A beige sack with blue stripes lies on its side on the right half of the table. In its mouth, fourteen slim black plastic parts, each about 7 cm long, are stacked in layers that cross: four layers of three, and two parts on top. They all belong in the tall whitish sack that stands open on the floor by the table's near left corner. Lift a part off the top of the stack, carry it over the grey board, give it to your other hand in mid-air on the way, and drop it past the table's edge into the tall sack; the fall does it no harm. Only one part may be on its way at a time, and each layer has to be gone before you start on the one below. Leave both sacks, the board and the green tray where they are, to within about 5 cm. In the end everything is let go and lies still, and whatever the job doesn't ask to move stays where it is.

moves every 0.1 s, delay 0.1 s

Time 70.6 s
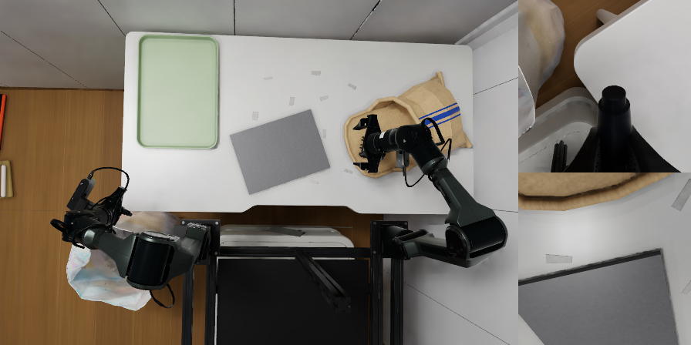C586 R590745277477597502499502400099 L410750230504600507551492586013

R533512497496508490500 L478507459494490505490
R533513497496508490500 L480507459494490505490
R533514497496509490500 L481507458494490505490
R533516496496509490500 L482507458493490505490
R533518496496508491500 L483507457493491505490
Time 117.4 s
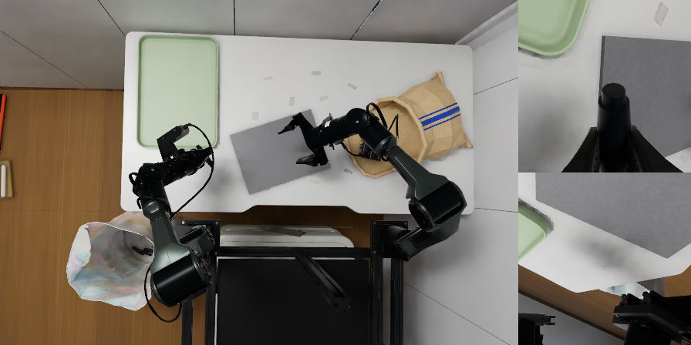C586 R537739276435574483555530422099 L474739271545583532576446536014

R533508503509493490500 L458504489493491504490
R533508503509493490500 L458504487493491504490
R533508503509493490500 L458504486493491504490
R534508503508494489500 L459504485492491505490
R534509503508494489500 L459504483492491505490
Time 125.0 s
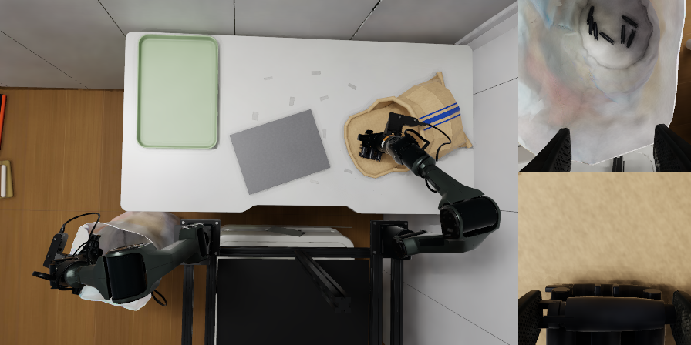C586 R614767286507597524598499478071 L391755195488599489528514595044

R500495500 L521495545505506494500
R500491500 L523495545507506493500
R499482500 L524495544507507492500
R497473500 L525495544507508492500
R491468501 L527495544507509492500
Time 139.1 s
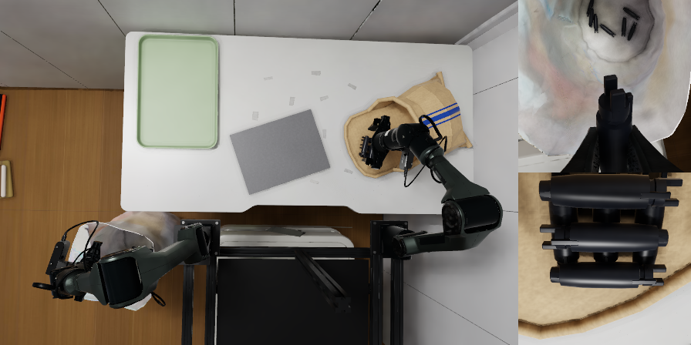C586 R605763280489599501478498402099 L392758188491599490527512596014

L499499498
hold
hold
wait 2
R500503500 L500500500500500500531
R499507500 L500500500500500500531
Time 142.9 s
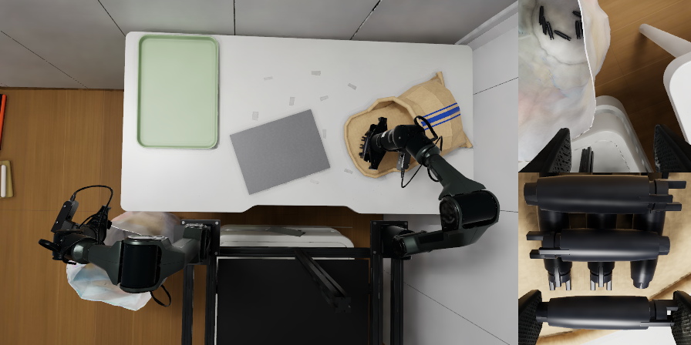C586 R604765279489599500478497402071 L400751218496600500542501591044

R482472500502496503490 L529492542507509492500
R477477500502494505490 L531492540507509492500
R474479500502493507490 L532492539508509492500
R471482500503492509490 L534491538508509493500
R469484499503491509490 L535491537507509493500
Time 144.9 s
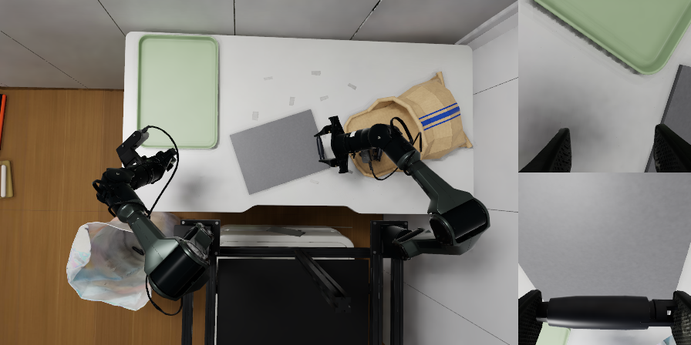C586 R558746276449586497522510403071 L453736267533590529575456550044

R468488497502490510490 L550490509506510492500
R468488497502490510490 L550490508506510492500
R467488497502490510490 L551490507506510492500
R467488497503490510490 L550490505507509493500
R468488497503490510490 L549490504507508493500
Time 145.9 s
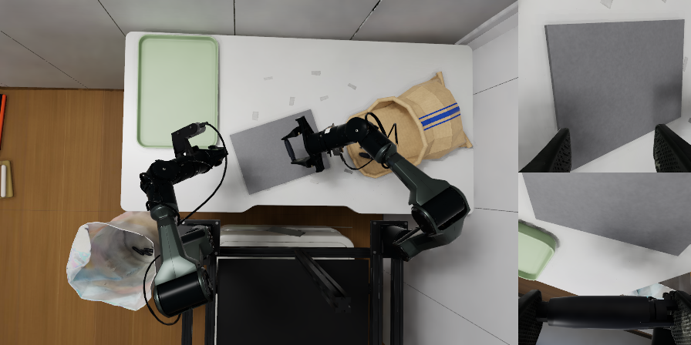C586 R535741274432573487541523411071 L488729271553579531577440521044

R468487496502492508490 L546492498503503495500
R468487496502494506490 L546495498502501496500
R470487497501496505490 L543498498501500497500
R478489498500497504490 L530500498
R482490498 L523505500
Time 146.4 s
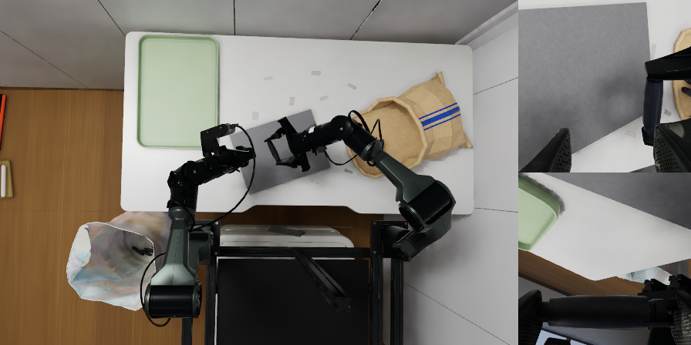C586 R522738272428568483547529417071 L507727271557576531576437515044

R485492498 L520509501
R486492499 L519511502
R487492499 L516511501498499498500
R490493499 L513510500498499498500
R492494500 L510509499
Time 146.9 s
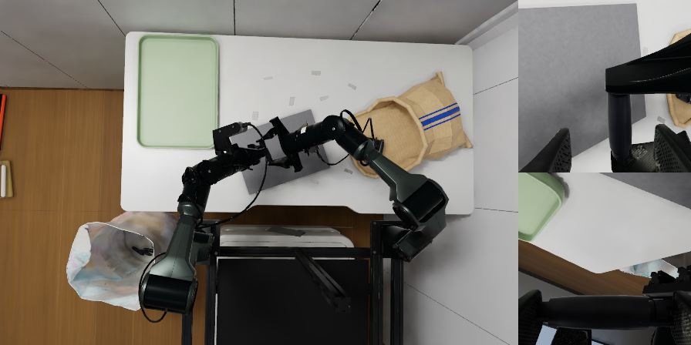C586 R517736272428567482547528416071 L513730273557575533575436515044

R494494500 L508509499
R494494500 L508510499
R494495500 L508510498
R494495501 L508510498
R496496501 L506508497
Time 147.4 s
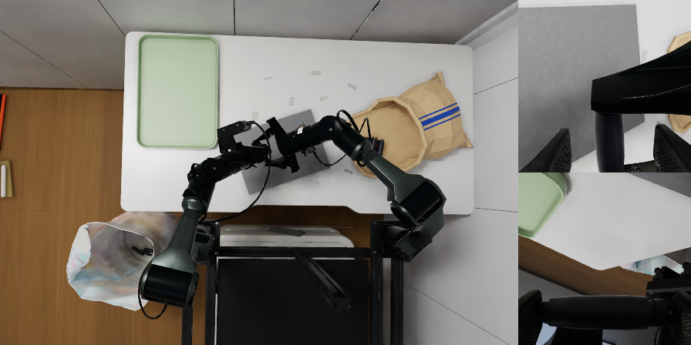C586 R515736272427566482546528416071 L515732275558575533575436516044

R498496501 L504506497
R499496501 L503504496
R499497501 L502504495
R499497501 L502504495
R499497501 L502503495
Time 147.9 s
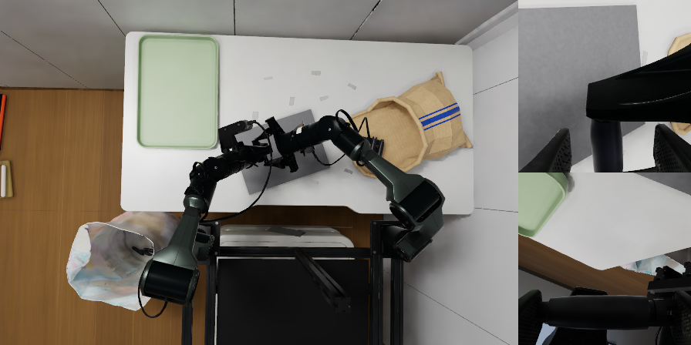C586 R515735272427566482546528416071 L516733275558575533575436516044

R499498500 L502503496
L502502497
L501501498
hold
hold
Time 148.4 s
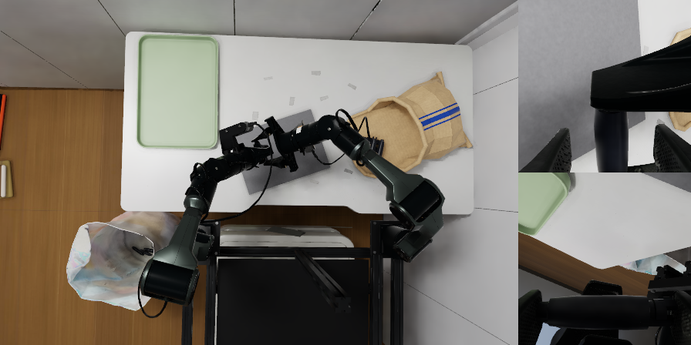C586 R514735272427566482547529416071 L516734274558575532575435516044

hold
L500500500500500500460
L500500500500500500460
L500500500500500500472
L500499501500500500488
L500499500500500500488
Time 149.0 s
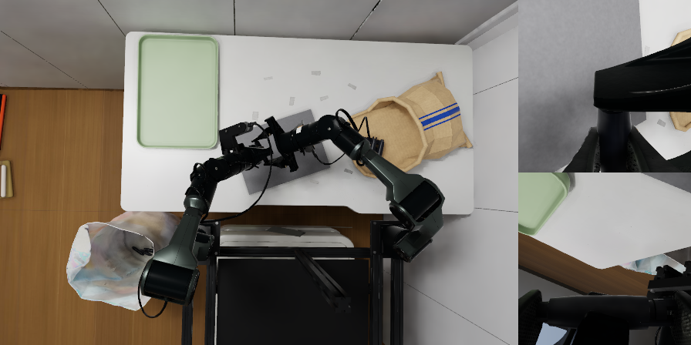C586 R514735272427566482547529416071 L516734274558575532575436516013

L501499500500500500488
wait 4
R502500501500500500530 L495499498
R505500502500500500530 L489499496
R510501504500500500524 L477499495
R514501504500500500505 L467500493
R521503505 L461502493500500501490
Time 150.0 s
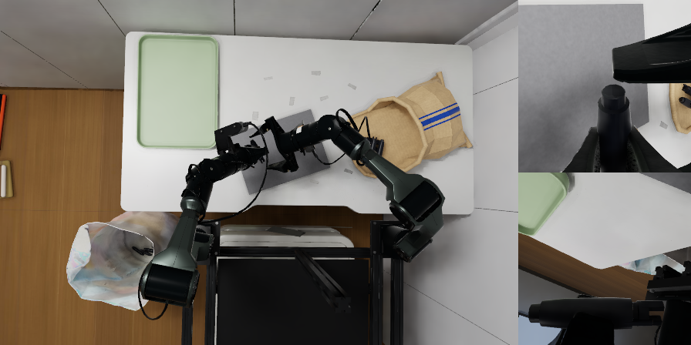C586 R515735272427566482547528416099 L512734274557575533574436517013

R526503505 L459504493
R528501505501501500500 L459505494498499501490
R528500504 L459505494497499502490
R528500503500502499500 L459506494496497502490
R528501503499503498500 L458506494495496503490
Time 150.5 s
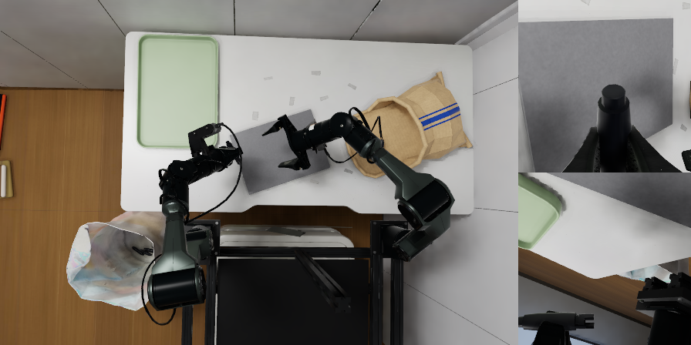C586 R525738274429568483547528416099 L495735273555577533575437521013

R529502502499505497500 L458505495495494504490
R530504502499506495500 L458505495494493504490
R531505502499507493500 L458505494494493504490
R531506504500508492500 L457506493493492504490
R531506505500509492500 L458506491493492504490
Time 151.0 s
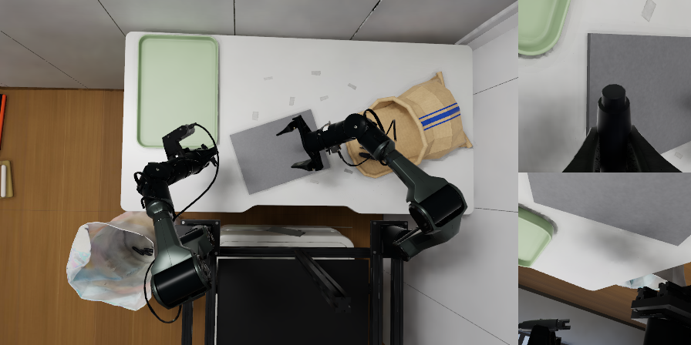C586 R535739274432572485543523413099 L477738271546582532576444533013

R531506506500509492500 L458506490493491504490
R531506505499510492500 L458505488493491504490
R531507505499510491500 L459505487493491504490
R531507505499510491500 L459506485493491504490
R531507505500509491500 L460506484493491504490
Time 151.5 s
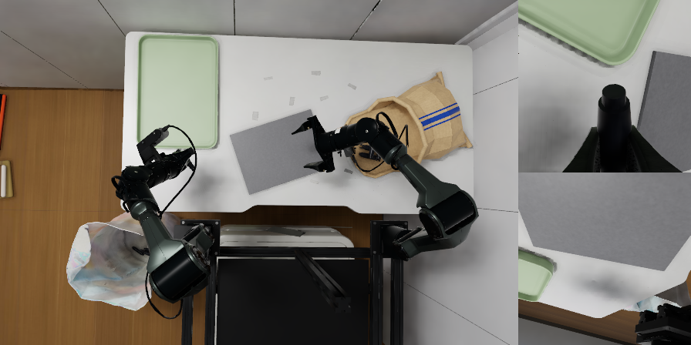C586 R546742274439579490536516408099 L460740268536588530575453547013

R531507505500509492500 L460506482493491504490
R531507504500509492500 L461506481493491503490
R532507504499510492500 L461507479493491503490
R532506504499510491500 L462507478493491504490
R531506504499510491500 L463506476493491504490
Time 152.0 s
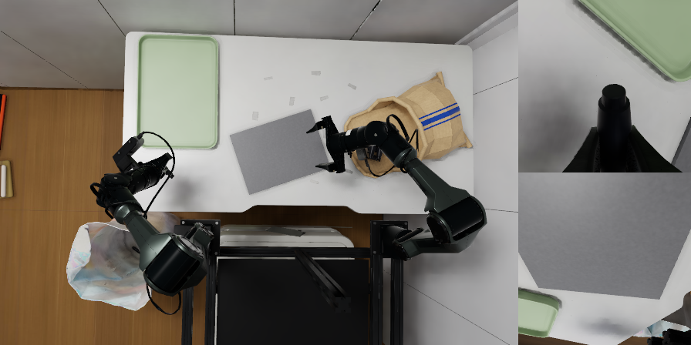C586 R558745275449586494526509404099 L442744260526593525571464561013

R531507504500509491500 L463506475493490504490
R532507504500509492500 L463506473493490505490
R532507503500509492500 L464507472493490505490
R532507503500509492500 L464507471494490505490
R531507503499509491500 L465507470494490505490
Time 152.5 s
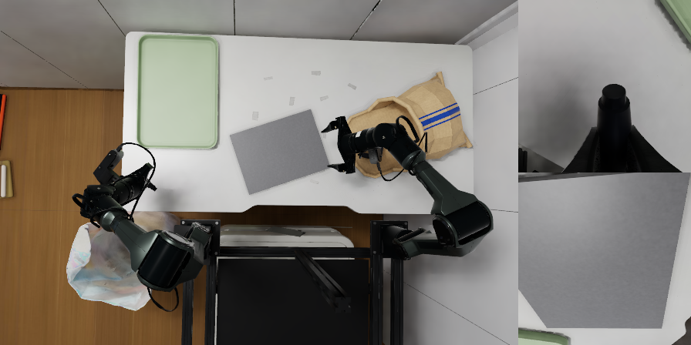C586 R568747275458591497518505402099 L430746251519596519565473571013

R531507503499509491500 L465507469494490506490
R532507503499510491500 L467507467493490506490
R532507502500510491500 L468506465493490506490
R532507502500509491500 L469506464493490506490
R531507502500509492500 L471506463494490506490
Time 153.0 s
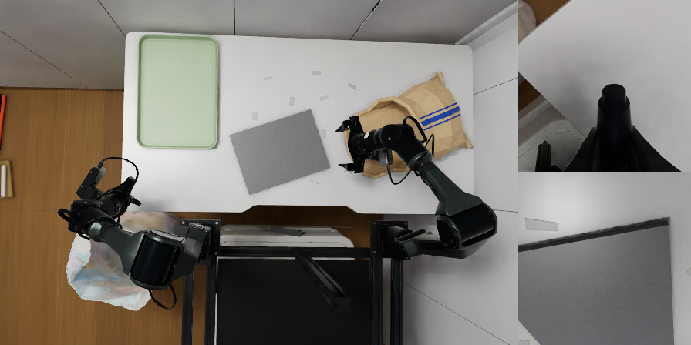C586 R579750276469595499506501400099 L417749239510599512556485581013

R531507502499509492500 L472506463494490506490
R531507502499509492500 L473506462494490506490
R531508502499509491500 L474506461493491506490
R531509501499509491500 L475506459493491506490
R531510501499509491500 L477506458493490506490
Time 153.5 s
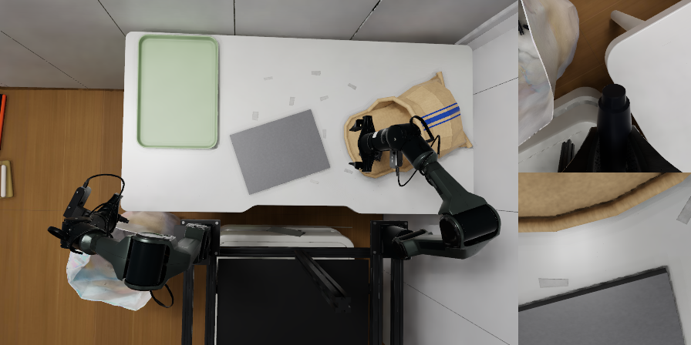C586 R590753277480598500495499400099 L407752225502600504546495588013

R531512501499509491500 L478505458493490506490
R531513501499508491500 L479505458493490506490
R530515500499508492500 L480505457494491506490
R530516500498507493500 L481505456494491506490
R529517499498506494500 L483504457495492505490
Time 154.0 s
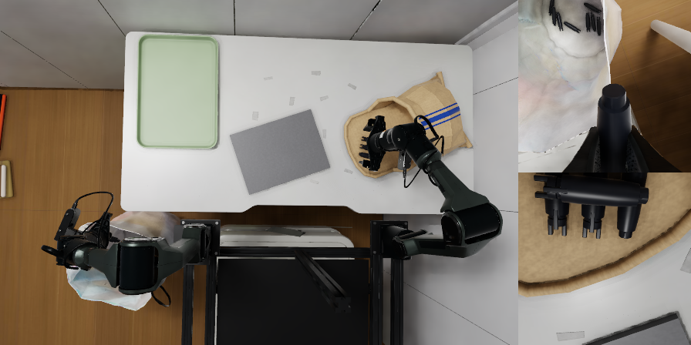C586 R601756278491600500484499401099 L399755209495600495535507593013

R526516499498504495500 L485504460496494504490
R520513498499503497500 L488502469497496503490
R516511498499502498500 L490502474498498502490
R513509497 L491502477
R511509497 L492502478499499502490
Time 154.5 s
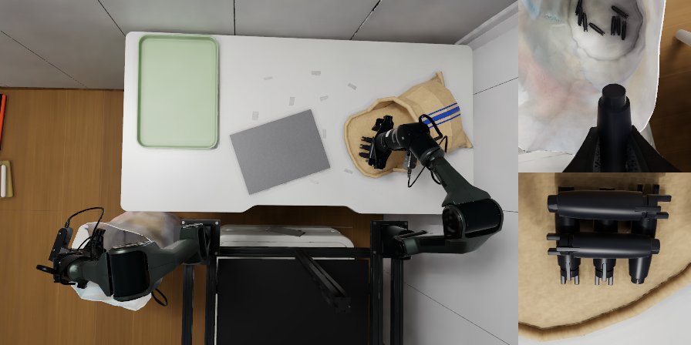C586 R608760279495600500479499402099 L395756196492599491528511595013

R510508497 L493501481
R509507497 L494500484
R508506497 L495500488
R508506496 L496500489
R508507496 L496500488
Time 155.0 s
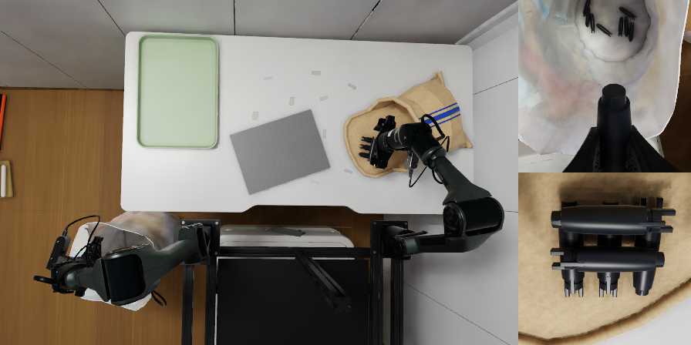C586 R610761279495600500478499403099 L393757191491599490528512595013

R508507496 L495500487
R508507497 L495500487
R507506496 L496500490
R506505496 L497500494
R505505496 L498500496
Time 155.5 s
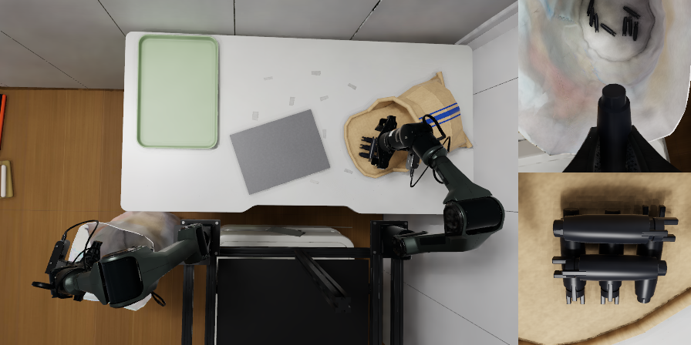C586 R611762279495600500478499403099 L392757188491599490528512595013

R505505496 L498500496
R505504496 L498500496
R504503497 L498500496
R502502498 L498500497
L498499498
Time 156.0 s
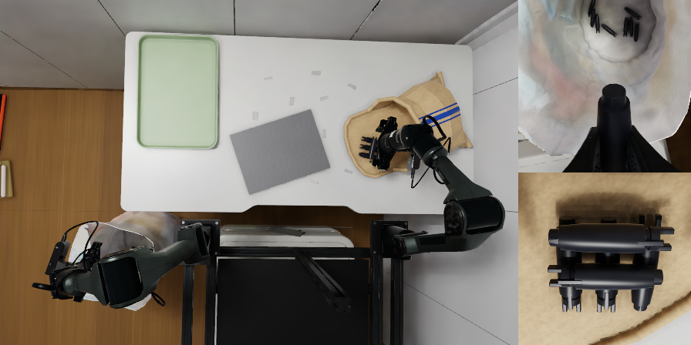C586 R612763278496600499478498402099 L392757187491599490528513595013

hold
hold
hold
hold
R500504500 L500500500500499500533
R500507500 L500500500500499500533
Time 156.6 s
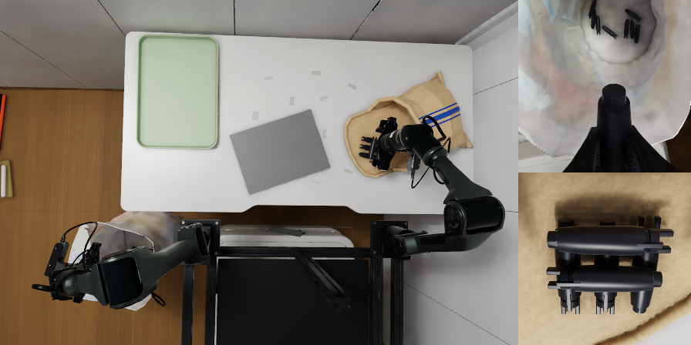C586 R612763278496600499478498402099 L391757187490599490527513595017

R499511500 L500500500499500500523
R499512501 L501500500499500500505
R499511501
R499510501
R499508500
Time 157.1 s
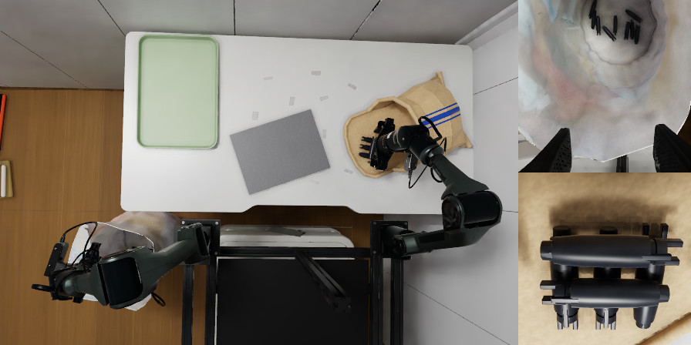C586 R612767278496600499478498402099 L391757187490599490526513596044

R499508500
R499508500
R498507500
R498504500
hold
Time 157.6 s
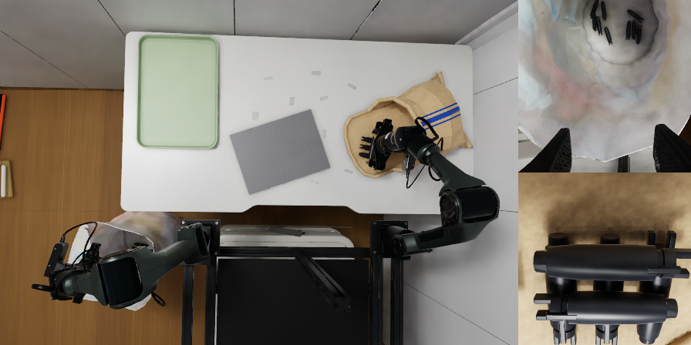C586 R612771278496600499479498402099 L391757186490599489526513596044

hold
hold
hold
hold
R499500500500501500460 L501498508
R499500500500501500460 L503497515
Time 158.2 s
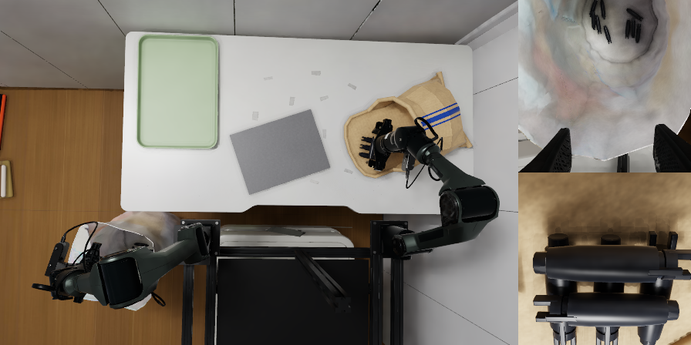C586 R612771278496600499479498402092 L392757187490599489527513596044

R500500500500501500460 L507495526501501499500
R500500500500500500460 L510494534502502498500
R500500500500500500460 L513493539503503497500
R500500500500500500460 L514493540504504496500
R500495500 L517493541505505495500
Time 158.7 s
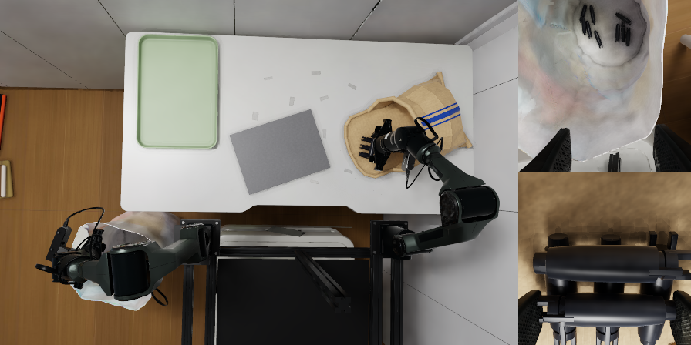C586 R612771278496600499479498402071 L394755200489599491532512594044

R500491500 L517493541506505494500
R499482500 L519493542507506494500
R498473500 L520493541508507493500
R494467502 L522493541508508493500
R489465503502499501490 L522493541507508493500
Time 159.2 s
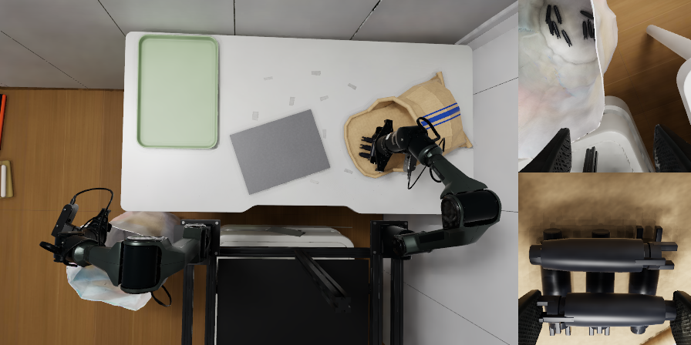C586 R612767277496600498478497402071 L400752215494600498540504592044

R483468502502497503490 L524492540507509493500
R478471501502496504490 L525492539507509493500
R473476501502494506490 L526492538508509493500
R469479501503493508490 L527491538508509492500
R467481501503492510490 L529491537508509492500
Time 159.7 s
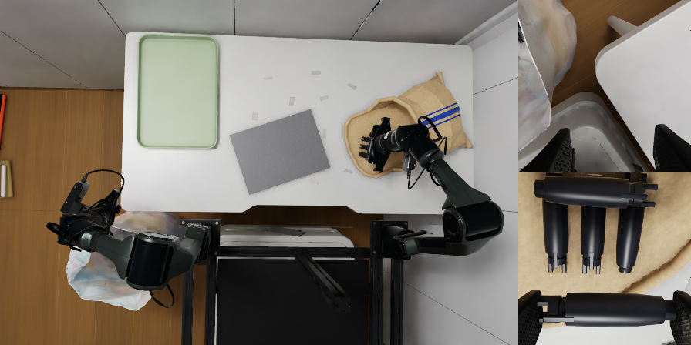C586 R604758277492600499483498401071 L408748231502600507551493586044

R467482501503491510490 L530491536507509493500
R466483501503491511490 L531490535507509493500
R466483500504490511490 L532490534507509493500
R466483501504490511490 L534490532507509493500
R466483501504490511490 L536490531507509492500
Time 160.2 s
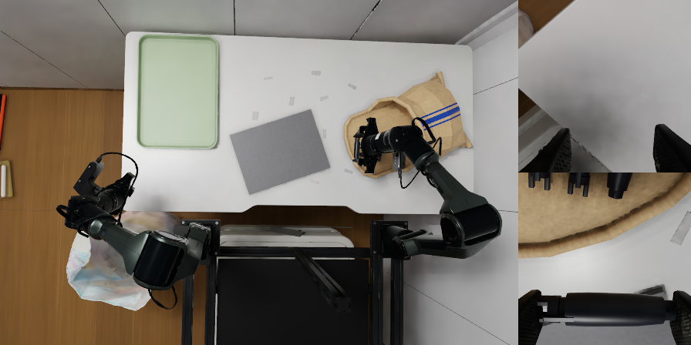C586 R590754276478598499496498400071 L420744246511598516561481576044

R465482502505491511490 L537490530508509492500
R465483502505491511490 L538490529508509492500
R465482503505491511490 L539490527507510493500
R465482504505490511490 L540490525507510493500
R465483504505490511490 L541489523507509493500
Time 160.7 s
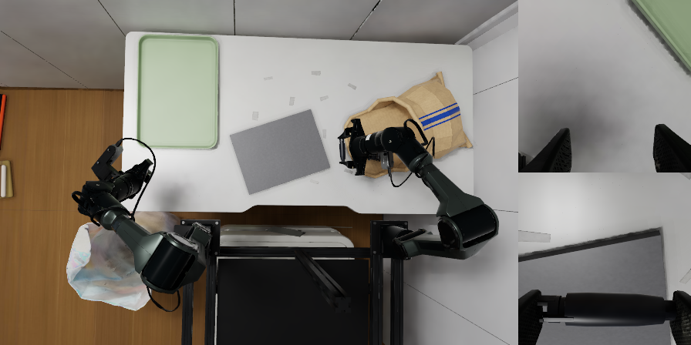C586 R578751275467594498507501400071 L433741256520595522568470567044

R465484502504490511490 L542489522507509492500
R465486501503491511490 L543489520507509492500
R465487500503491511490 L543489519507510492500
R465487500503491511490 L544489517507510492500
R465486500503490511490 L545489515507510492500
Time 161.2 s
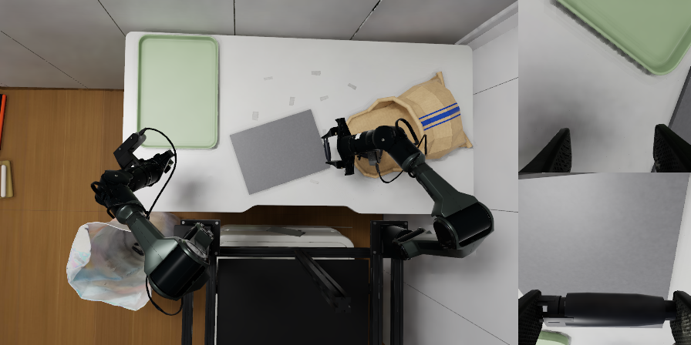C586 R565747274455589497519507402071 L449737264530591527573460555044

R465486501503490511490 L545489513507509493500
R465485500503490511490 L546489512507509493500
R465485499503490511490 L545489511507509493500
R465485498503490511490 L544489511507509493500
R465485498503490511490 L544489510508509493500
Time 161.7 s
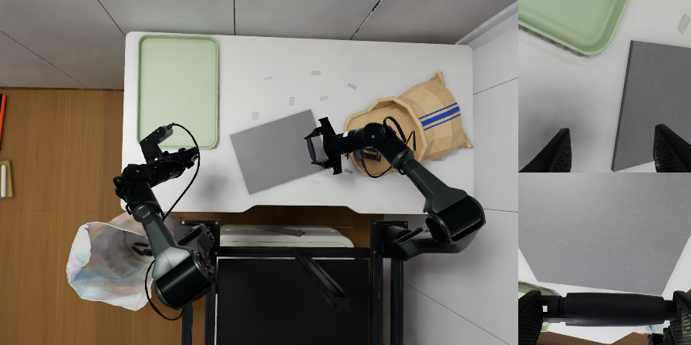C586 R552744274444583494530513405071 L467734269541586529577450540044

R465485498503490511490 L544489509508508493500
R465485498503490512490 L544490507508508493500
R465484497503490512490 L544490506507508494500
R465484497502490511490 L543490505507507494500
R465484497502490511490 L543489504506506495500
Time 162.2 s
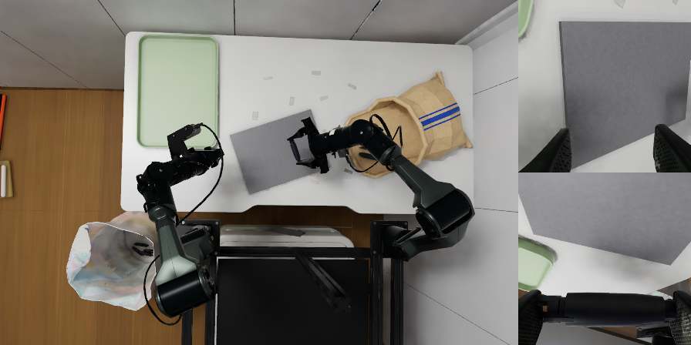C586 R538741273434574488539521411071 L487730270553579531577440523044

R465483497502491510490 L543490503505504495500
R466483497502492509490 L543490503503503496500
R465483497502493508490 L543493503502501497500
R468484497502495506490 L540496504501500497500
R476486498501496505490 L528497504501499498500
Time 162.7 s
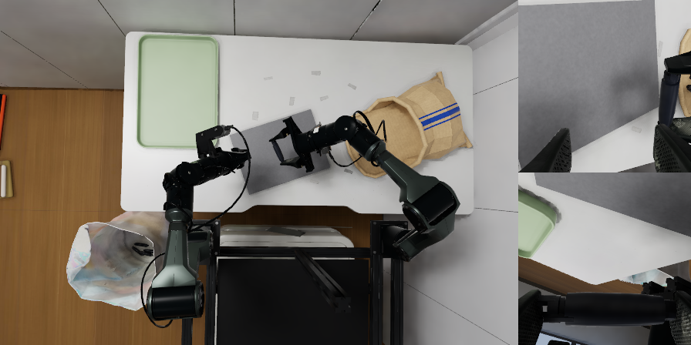C586 R526739272429569484545526415071 L503728270557577530576437516044

R480487498501498503490 L522502506
R482488499 L519507507
R484488500 L517510508
R486489500 L515510507
R490491501 L511508505
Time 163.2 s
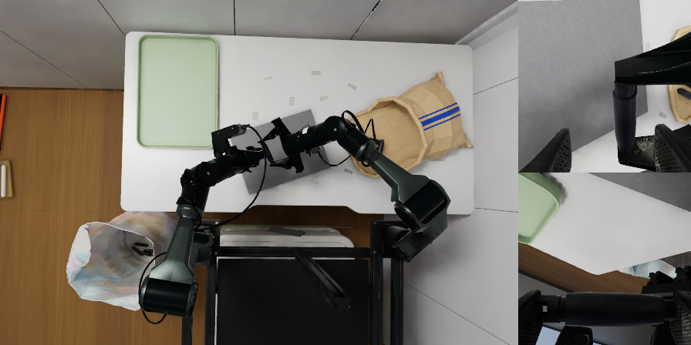C586 R518737271428567482546527416071 L512729272557576531576437515044

R492492502 L509507505
R493492502 L507508504
R493492502 L507508504
R493492502 L507508504
R493492502 L507508505
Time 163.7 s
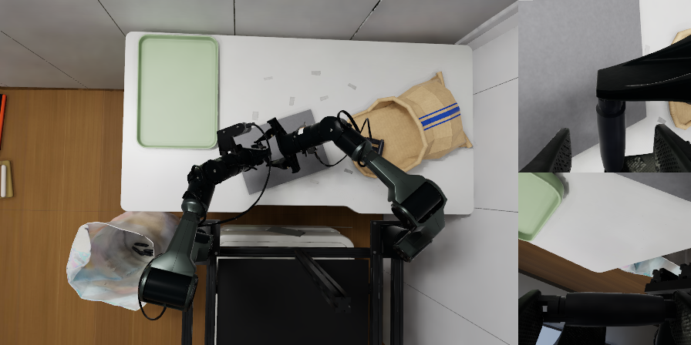C586 R516736271428567482546527416071 L515732273557576532575436516044

R494492502 L505507504
R496493502 L503504502
R497493502 L502502501
R498493502 L501502501
R498493503 L501502501
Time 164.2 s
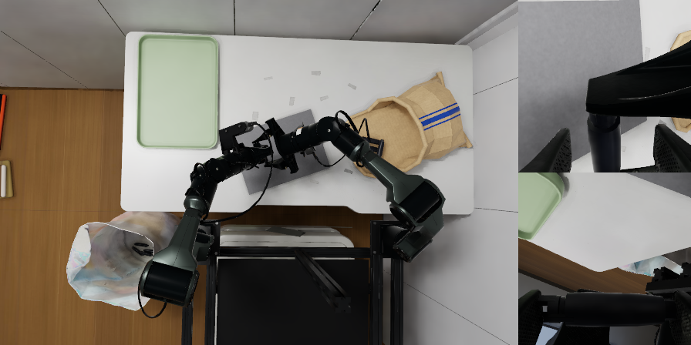C586 R515736271428567482546527416071 L516733274557576532575436516044

R498493503 L501502501
R498494502
R499496501
R500497500
hold
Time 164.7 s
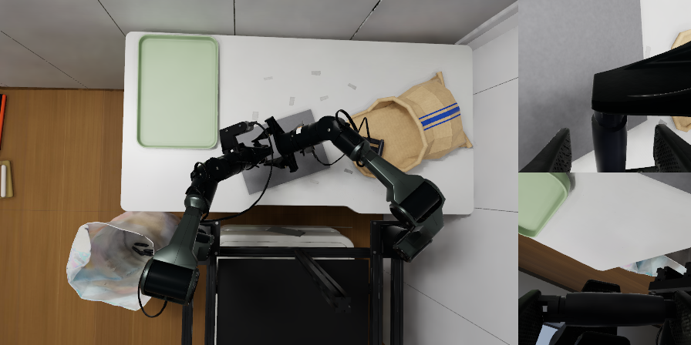C586 R514735272428567483546529416071 L516734274557576531575436517044

hold
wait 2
L501500500500500499460
L501500500500500499460
L500500500500500500472
L500499500500499500489
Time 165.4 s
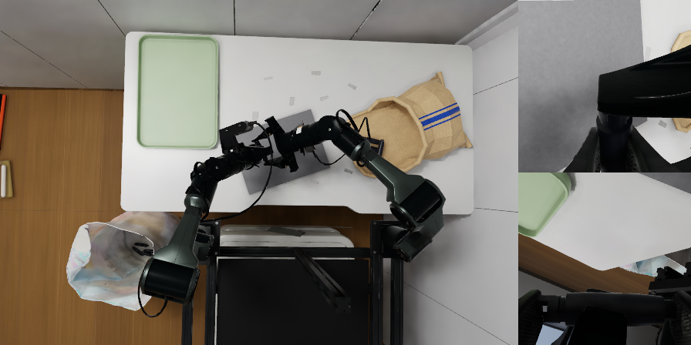C586 R514734272428567483546529416071 L516734274558576531575436517013

L500499500500499500489
L500499500500500500489
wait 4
R502500500500500501530 L494499498
R504500501500500501530 L489499496
R510501503499500500524 L477500494
R515503504499500500505 L469502491
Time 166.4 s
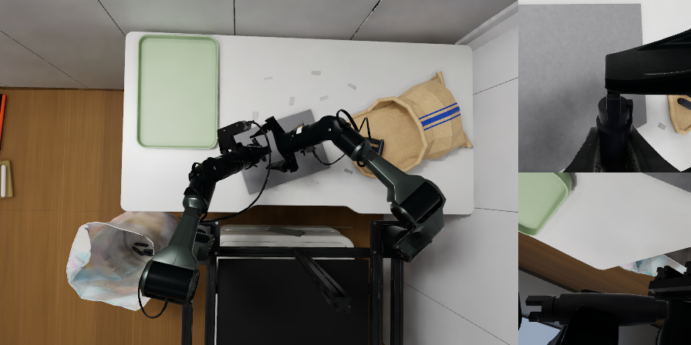C586 R515734272428567483547529417099 L513734274557575533574436518013

R523505506 L463504491
R528507507 L461505493500501501490
R530507507 L460505494499500502490
R530508505499502499500 L460506494498499502490
R530508504499503498500 L460506493496498503490
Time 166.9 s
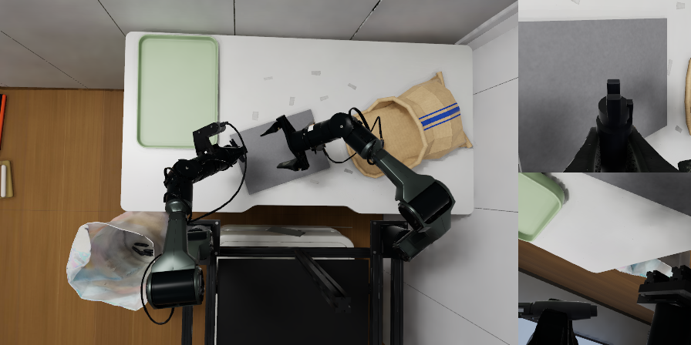C586 R523735273428567482547529417099 L498735274555576534575437521013

R529508503499504497500 L460507493495497503490
R530509503499505495500 L460507493494496504490
R531510504499506493500 L459506494494495504490
R532512504499508492500 L459506493494494504490
R533512505498509491500 L459506492494493504490
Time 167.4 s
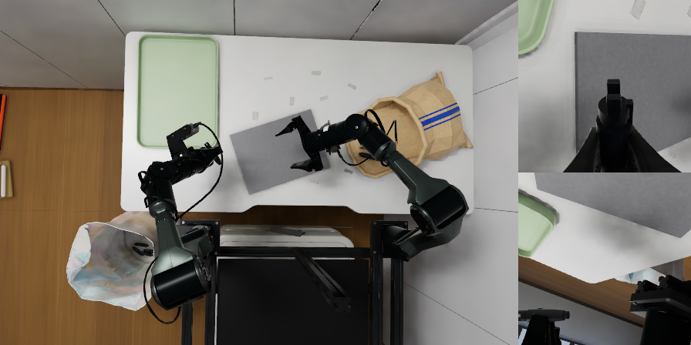C586 R534737273430570484545525414099 L480737272548582533576443532013

R533513506498510490500 L460507491493493504490
R533513507499510490500 L460507490493493504490
R533513507499510490500 L460507488493492504490
R533513506499510490500 L460507487493492504490
R533512506499510490500 L461507485493492503490
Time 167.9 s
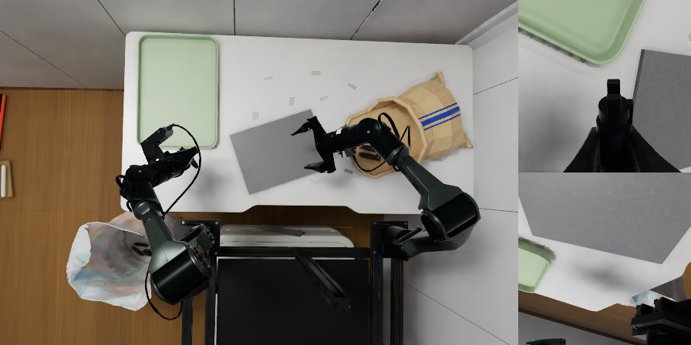C586 R546740273438578489538518409099 L463740269537587531575452545013

R533512506499510490500 L461507484493493503490
R534512506499510490500 L462507482493493503490
R534513505498510490500 L462507481493492504490
R534513505498510489500 L463507479493492504490
R533513505499510489500 L464508478493492504490
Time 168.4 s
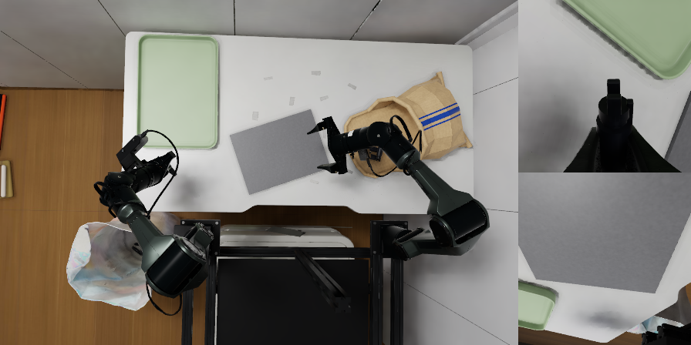C586 R557742274447585494529511405099 L446742263528592527572461558013

R533512505499510490500 L464508477493492504490
R534512504499510490500 L464508476493492504490
R534512504499510490500 L464508475493492504490
R534512504499510490500 L464508473494491505490
R534512504499509490500 L466508472494491505490
